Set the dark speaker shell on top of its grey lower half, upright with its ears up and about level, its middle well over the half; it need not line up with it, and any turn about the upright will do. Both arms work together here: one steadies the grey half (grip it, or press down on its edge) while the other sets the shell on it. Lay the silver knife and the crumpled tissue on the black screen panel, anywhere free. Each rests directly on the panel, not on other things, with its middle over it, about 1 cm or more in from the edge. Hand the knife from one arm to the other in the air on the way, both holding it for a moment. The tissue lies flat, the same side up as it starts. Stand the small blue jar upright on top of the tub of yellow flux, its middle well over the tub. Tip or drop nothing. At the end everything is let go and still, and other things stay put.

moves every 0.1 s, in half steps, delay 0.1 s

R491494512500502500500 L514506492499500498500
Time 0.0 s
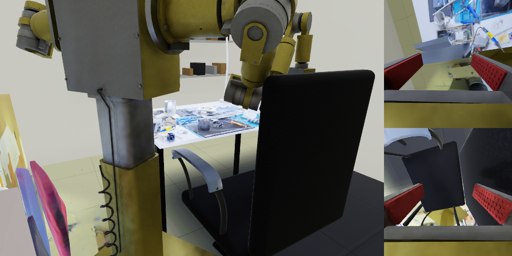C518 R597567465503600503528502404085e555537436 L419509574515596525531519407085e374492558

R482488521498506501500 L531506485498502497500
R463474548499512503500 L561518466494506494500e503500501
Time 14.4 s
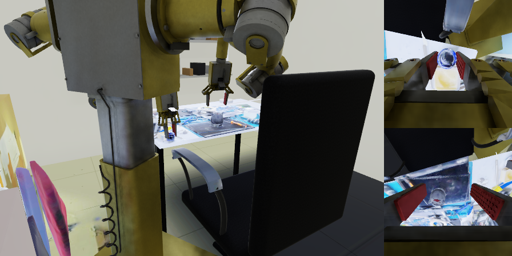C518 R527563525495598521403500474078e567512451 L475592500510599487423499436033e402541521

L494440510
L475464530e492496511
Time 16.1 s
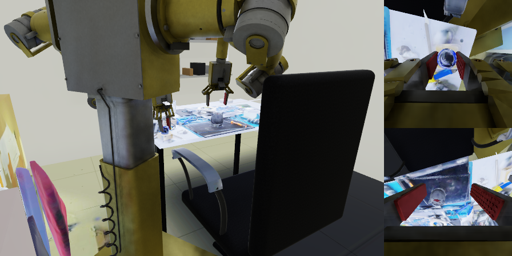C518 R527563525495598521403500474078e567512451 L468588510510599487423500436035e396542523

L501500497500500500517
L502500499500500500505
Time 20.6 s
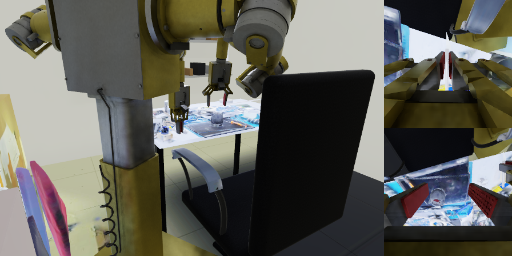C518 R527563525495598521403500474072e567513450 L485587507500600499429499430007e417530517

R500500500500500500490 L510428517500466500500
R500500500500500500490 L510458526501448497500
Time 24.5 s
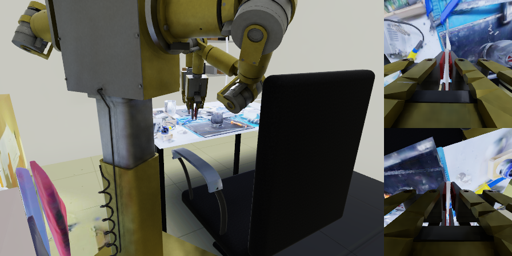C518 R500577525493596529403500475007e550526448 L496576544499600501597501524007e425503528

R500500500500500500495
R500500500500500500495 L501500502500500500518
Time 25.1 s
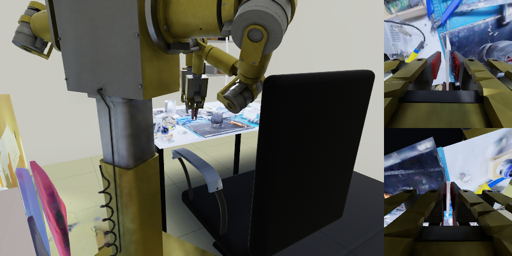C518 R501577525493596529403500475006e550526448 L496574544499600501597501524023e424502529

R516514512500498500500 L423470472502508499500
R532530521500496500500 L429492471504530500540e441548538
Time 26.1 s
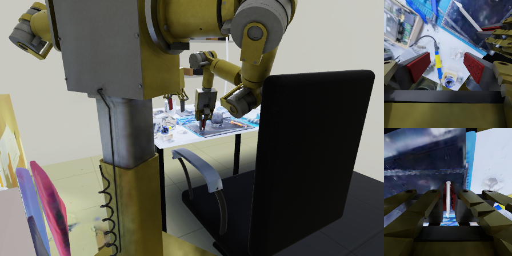C518 R511593532492596528404500471006e553531444 L480571532507599510581500441063e408516537

R497502499500500500515 L503512489503558498500
R500500500500500500512 L507514492502560499500e488522495
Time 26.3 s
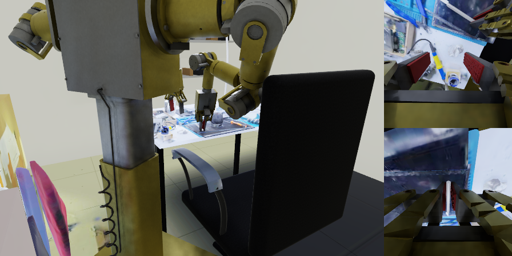C518 R511594532492596528404501470012e552532444 L480572530510599508566499425063e406518537

L509512495502560499500e493526488
L513514490499558498500
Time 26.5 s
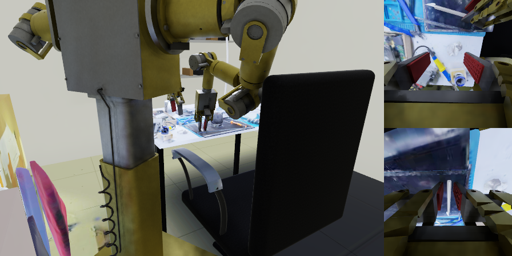C518 R511594532492596528404501471019e552532444 L481574530512599507545500411063e405520538

L510514494499558498500
L511514499500558500500e497510495
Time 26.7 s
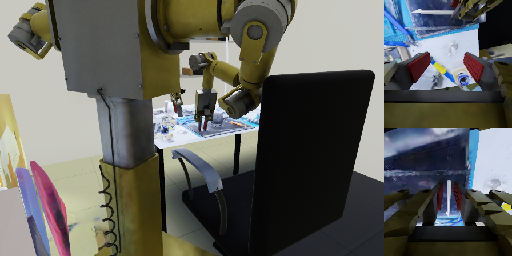C518 R511594532492596528404501470019e552532444 L483575528514599503524499403063e404521537

L512514498502558499500e505514488
L516520491499552498500
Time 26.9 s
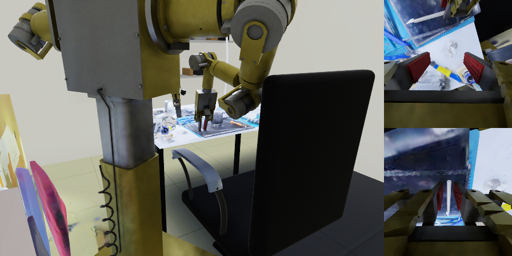C518 R511594532492596528404501470019e552532444 L484577528515599500495500400063e403521537

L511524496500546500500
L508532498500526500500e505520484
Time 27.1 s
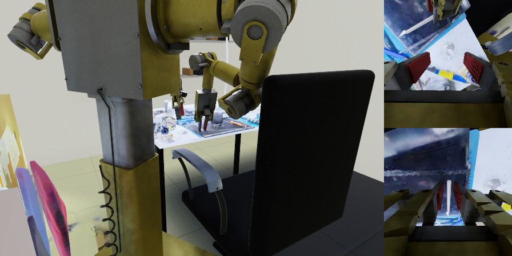C518 R511594532492596528404501470019e552532444 L485579527515599497481500402063e404522537

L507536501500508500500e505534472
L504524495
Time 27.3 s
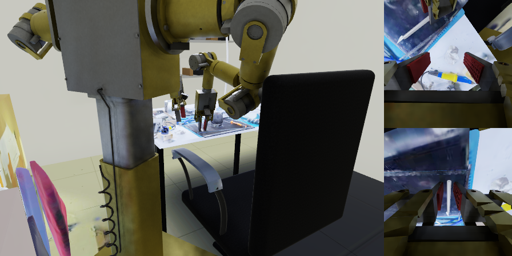C518 R511594532492596528404501470019e552532444 L486583528515599496473500404063e404524535

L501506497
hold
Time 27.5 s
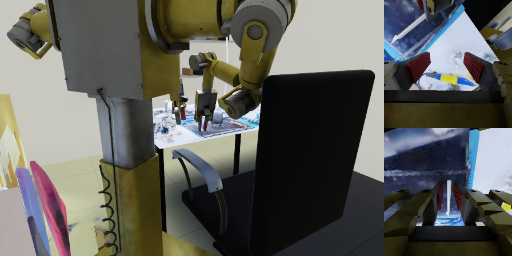C518 R511594532492596528404501470019e552532444 L486584527514599496473500404063e404525534

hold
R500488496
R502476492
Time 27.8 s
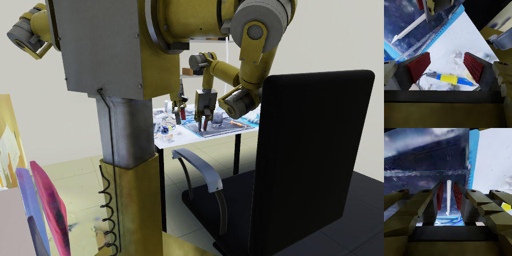C518 R511594532492596528404501470019e552532444 L486584527514599496473500404063e404525534

R508450486 L494506494500494500500
R514430483 L486514487500488500500e495534475
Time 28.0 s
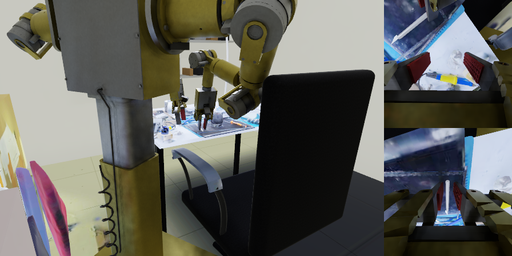C518 R511590530492596528405500470019e553532444 L486584527515599496474500403063e404526534

R535418485496502497500 L476532477500478500500e486556462
R554412486492504498500 L473546467497470499500
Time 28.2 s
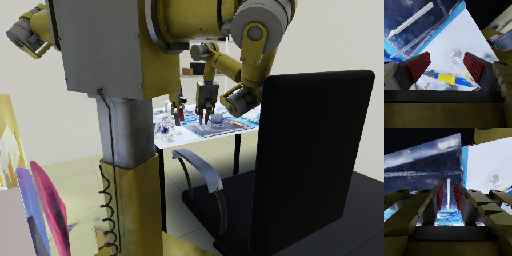C518 R515581527493596526404500471019e555528446 L484587525515599498484500401063e402532530

R556414489492504498540 L484550479498484501500
R554422490494504497540 L498550492
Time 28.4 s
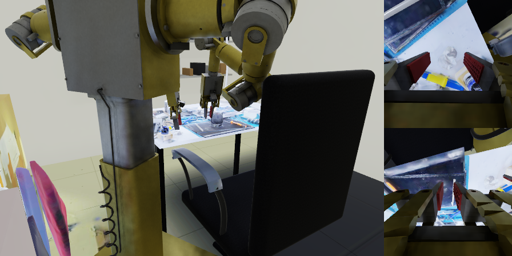C518 R521572526494597523404500472029e557523448 L482592522515599498491499400063e400536527

R538446495496504497540 L503536498e499526473
R524466498497502499532e528464509 L502524499e502524471
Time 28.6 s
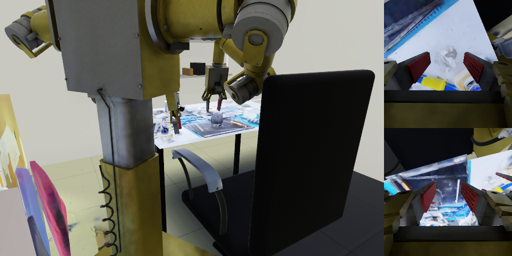C518 R525565525495598521403501474061e559519450 L482596523515599499490500400063e400538525

R511484499498500501520e525476504 L502510495499498498495
R508494502500500500511 L499502498500500500495
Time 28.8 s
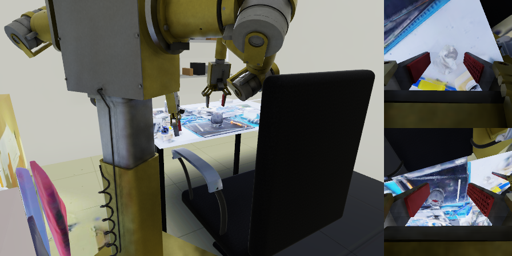C518 R526563524495598520404500474073e561517450 L482597522515599499490500400063e400540523

L500502500500500500495
L500500500500500500493
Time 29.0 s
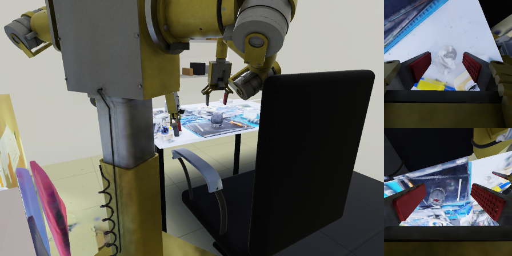C518 R527563525494598520404500474079e562516451 L482597522515599498490500401059e400540523

L500500500500500500495
L500500500500500500493
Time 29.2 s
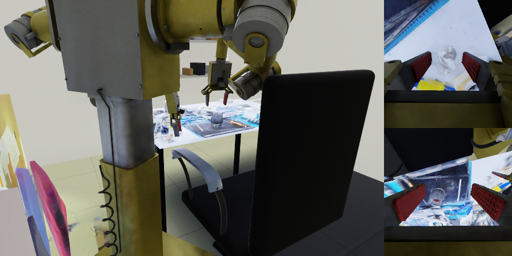C518 R527563525494598520404500474079e562516451 L482597522515599498490500401057e400540523

L499500503500498500493
L497498499500500500493
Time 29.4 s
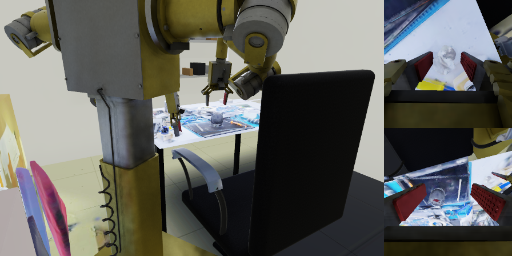C518 R527563525494598520404500474079e562516451 L482597522515599498490500401053e400540523

L498500501500500500493
L501500502500500500493
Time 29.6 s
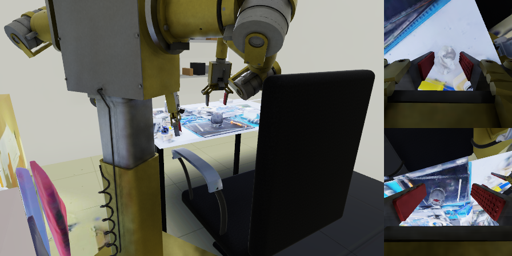C518 R527563525494598520404500474079e562516451 L482597521516599498490500400047e400540523

L500500500500500500493
L500500500500500500495
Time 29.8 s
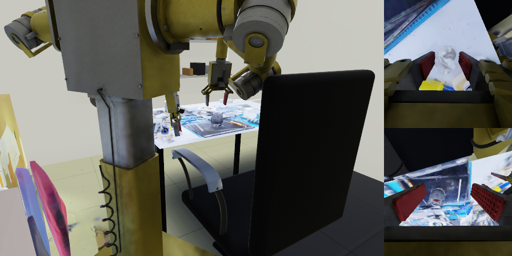C518 R527563525494598520404500474079e562516451 L482597521516599498490500401044e400540523

L497500504500500500493
L498498501500500500493
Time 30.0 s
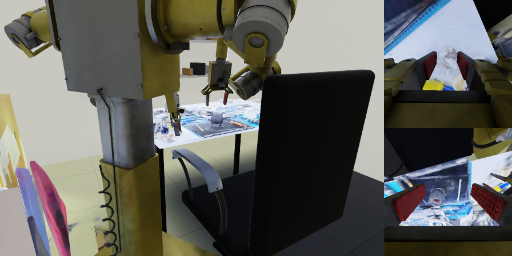C518 R527563525494598520404500474079e562516451 L482596521516599498490499401039e400540523

L500500500500500500495
L500498500500500500493
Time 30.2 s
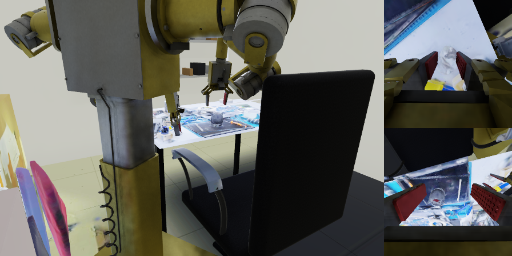C518 R527563525494598520404500474079e562516451 L482596521516599498490499401035e400540523

L500498500500500500495
L500500500501500502495
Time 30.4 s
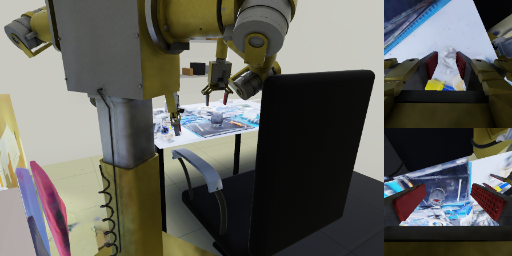C518 R527563525494598520404500474079e562516451 L482596521516599498490499401035e400540523

L500500500501500502507
hold
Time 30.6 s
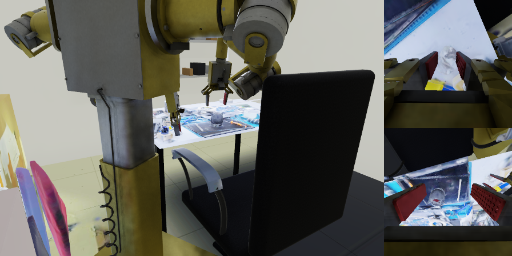C518 R527563525494598520404500474079e562516451 L482596521515599498490499400035e400540523

hold
hold
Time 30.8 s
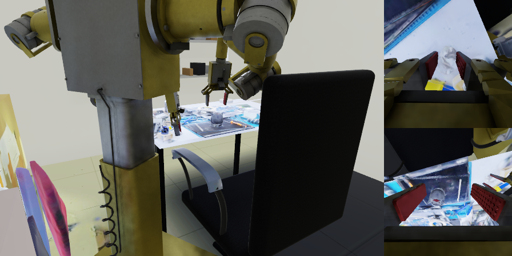C518 R527563525494598520404500474079e562516451 L482596521515599498490499400035e400540523

L500484500
L498468501
L511450512501498497500
